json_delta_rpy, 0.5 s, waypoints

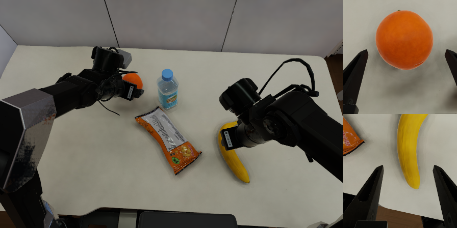R 250 -150 111, 17 5 -98, 29 -96 0, 62. L 436 168 62, 57 -21 -79, -36 -93 -1, 96. Camera 56 10 665, 43 2 -90, 5 -100 0

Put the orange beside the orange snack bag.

{"right": {"position": {"x": 0.1, "y": 0.0, "z": -0.1}, "grip": 0.64}, "left": {"position": {"x": 20.3, "y": -6.6, "z": -28.0}, "rotation": {"roll": -0.3, "pitch": -0.2, "yaw": 0.4}, "grip": 1.00}}
